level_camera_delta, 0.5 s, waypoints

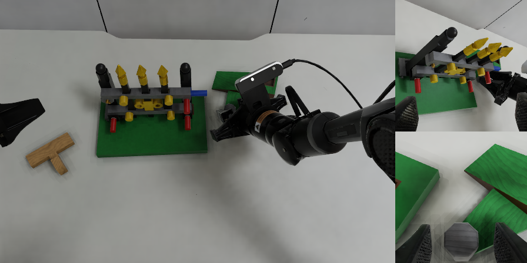R 72 666 404, -39 65 65, 86 1 51, 45. L -249 450 265, 55 44 71, 73 -66 -17, 69. Camera 700, 0 89 47, 100 0 0

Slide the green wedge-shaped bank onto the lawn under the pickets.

R497507505501500500499 L500500500500500500501
